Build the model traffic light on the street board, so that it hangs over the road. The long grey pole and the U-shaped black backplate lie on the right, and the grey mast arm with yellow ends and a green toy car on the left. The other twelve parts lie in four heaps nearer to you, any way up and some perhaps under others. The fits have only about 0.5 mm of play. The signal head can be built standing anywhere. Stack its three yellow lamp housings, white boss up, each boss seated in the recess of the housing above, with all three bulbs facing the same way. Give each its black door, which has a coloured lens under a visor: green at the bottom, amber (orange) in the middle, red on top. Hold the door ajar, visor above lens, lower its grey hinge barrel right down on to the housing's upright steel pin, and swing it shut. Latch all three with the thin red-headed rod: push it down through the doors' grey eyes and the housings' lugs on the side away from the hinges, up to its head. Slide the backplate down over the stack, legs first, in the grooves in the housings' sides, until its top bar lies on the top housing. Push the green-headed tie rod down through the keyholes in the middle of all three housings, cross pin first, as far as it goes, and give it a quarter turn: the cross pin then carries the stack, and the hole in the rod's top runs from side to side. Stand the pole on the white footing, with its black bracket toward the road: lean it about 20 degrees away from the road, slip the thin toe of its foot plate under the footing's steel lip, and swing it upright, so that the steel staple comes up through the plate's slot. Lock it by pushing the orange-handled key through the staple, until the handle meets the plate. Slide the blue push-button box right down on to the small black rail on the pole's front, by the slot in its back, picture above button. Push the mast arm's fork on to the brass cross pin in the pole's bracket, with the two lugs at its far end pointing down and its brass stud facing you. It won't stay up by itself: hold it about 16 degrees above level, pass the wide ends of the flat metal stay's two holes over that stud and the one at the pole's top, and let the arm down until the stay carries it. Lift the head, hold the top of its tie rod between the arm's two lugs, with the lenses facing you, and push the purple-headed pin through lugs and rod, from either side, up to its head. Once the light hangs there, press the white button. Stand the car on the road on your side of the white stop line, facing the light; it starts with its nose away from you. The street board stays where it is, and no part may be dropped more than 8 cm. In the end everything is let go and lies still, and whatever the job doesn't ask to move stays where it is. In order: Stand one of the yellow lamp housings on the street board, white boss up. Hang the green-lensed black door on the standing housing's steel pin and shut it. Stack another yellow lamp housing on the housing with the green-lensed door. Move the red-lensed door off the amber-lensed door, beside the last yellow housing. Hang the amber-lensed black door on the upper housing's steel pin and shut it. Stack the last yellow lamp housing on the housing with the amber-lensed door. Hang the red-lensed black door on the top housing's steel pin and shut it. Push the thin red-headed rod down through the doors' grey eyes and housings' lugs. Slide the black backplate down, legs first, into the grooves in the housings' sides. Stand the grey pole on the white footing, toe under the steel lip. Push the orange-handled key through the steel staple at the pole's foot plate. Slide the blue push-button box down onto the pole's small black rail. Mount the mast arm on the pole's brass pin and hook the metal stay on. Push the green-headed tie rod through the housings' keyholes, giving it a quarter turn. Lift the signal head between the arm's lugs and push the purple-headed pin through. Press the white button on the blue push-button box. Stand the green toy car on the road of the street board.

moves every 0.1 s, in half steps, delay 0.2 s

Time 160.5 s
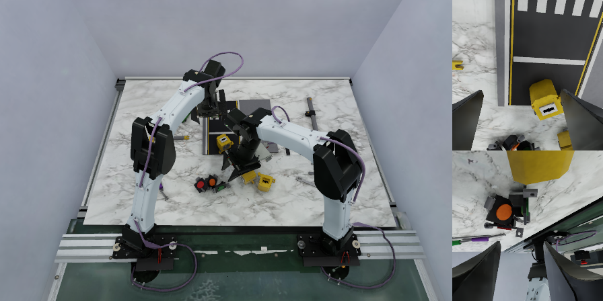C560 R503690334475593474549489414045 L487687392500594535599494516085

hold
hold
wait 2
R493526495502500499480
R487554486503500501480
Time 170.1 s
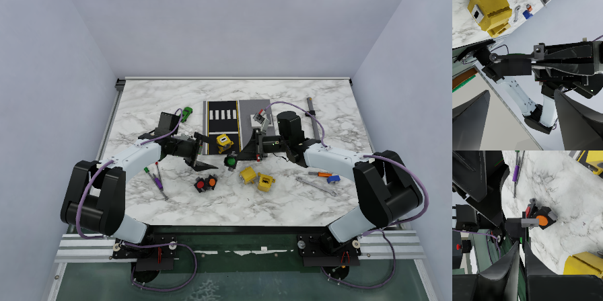C560 R512678345408536514538582544004 L499676345586550507525446580070

L533532499498500505500
L520522504
L512516505
L505512506503496505500
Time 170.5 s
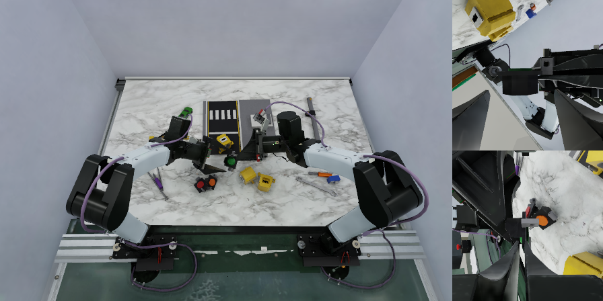C560 R512678345408536514538582544004 L505680343586550504526448581070

L504510505504496505500
L504510505504498505500
L504508503
L502506504
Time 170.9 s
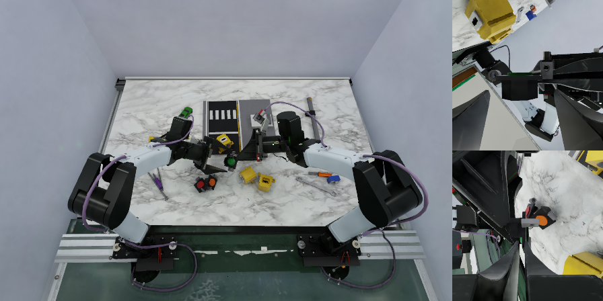C560 R511679345408536514538582544004 L505681344586551505526448581070

L501504502
hold
hold
hold
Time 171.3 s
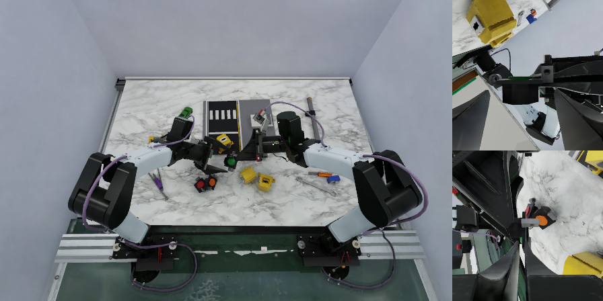C560 R512679345408536514538582544004 L505682344585552507526447581070

hold
hold
L500498500500500500460
L500498500500500500460
L500498500500500500460
